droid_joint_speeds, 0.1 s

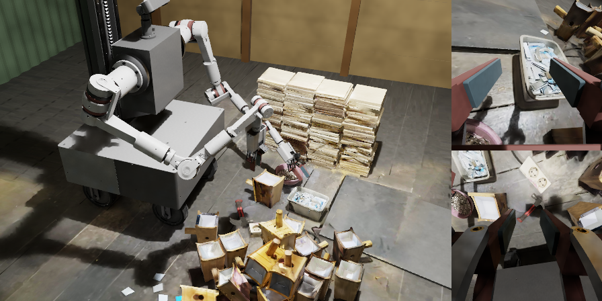R joints 155 -93 -127 -70 44 119 66, 488 -58 339, -1 10 -100, -34 -94 -9, 33. L joints -97 -73 132 -80 0 18 -40, 661 212 123, 73 -43 -53, -33 -90 28, 61. Camera 873 -1470 1412, -28 77 -56, 94 34 0

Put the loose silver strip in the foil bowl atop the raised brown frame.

[0.00, 0.00, 0.00, 0.00, 0.00, 0.00, 0.00, 0.57, -0.74, -0.45, 0.31, 0.66, -0.57, 0.90, 0.66, 0.20]
